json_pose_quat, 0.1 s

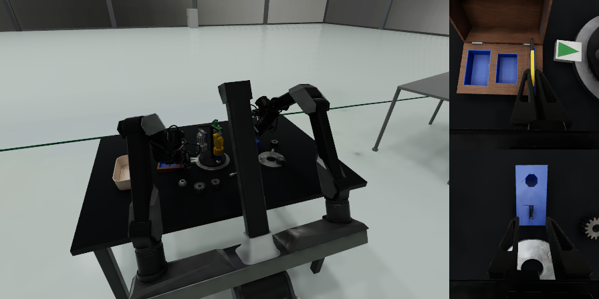R 475 -229 91, 49 14 -86, 29 -96 1, 29. L 423 184 55, 76 -13 -64, -18 -98 -1, 4. Camera -512 246 680, 81 -25 -53, -29 -96 0
{"right": {"position": [0.475, -0.229, 0.091], "rotation": [0.034, -0.955, -0.143, -0.259], "gripper": 0.029}, "left": {"position": [0.423, 0.184, 0.055], "rotation": [0.033, 0.902, -0.083, 0.423], "gripper": 0.004}}

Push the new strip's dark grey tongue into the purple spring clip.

{"right": {"position": [0.476, -0.229, 0.092], "rotation": [0.038, -0.953, -0.143, -0.266]}, "left": {"position": [0.421, 0.184, 0.052], "rotation": [0.035, 0.905, -0.087, 0.416], "gripper": 0.000}}
